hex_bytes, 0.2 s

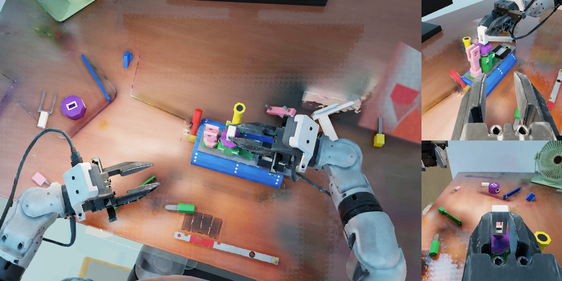R 43 825 203, -96 5 26, 26 1 97, 17. L -95 805 131, 93 16 32, 33 -6 -94, 29. Camera 961, 0 97 23, 100 0 0

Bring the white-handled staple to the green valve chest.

7D57FD80A800800800FFF800800800800800800A69
